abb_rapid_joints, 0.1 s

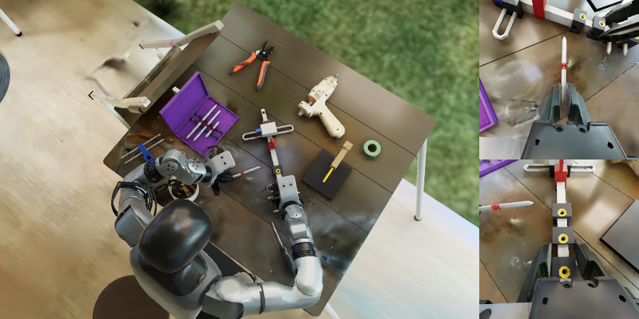R joints -73 -58 71 2 74 25 8, 346 -70 15, 46 55 -70, 75 -66 -2, 33. L joints -37 43 -11 -23 -94 73 39, 279 70 25, 49 -45 -74, -50 -85 18, 7. Camera 51 -151 1237, 23 19 -96, 61 -79 -1
T_ROB_R: MoveAbsJ [-72.8,-58.5,71.0,2.1,73.6,25.4,8.3], vmax, fine, tool0;
T_ROB_R: g_MoveTo 32.5;
T_ROB_L: MoveAbsJ [-36.6,42.7,-10.7,-23.2,-94.2,73.4,38.7], vmax, fine, tool0;
T_ROB_L: g_MoveTo 7.3;

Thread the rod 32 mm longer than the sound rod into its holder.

T_ROB_R: g_MoveTo 31.9;
T_ROB_L: MoveAbsJ [-38.5,40.8,-13.1,-22.2,-91.5,73.5,33.6], vmax, fine, tool0;
T_ROB_L: g_MoveTo 0.0;
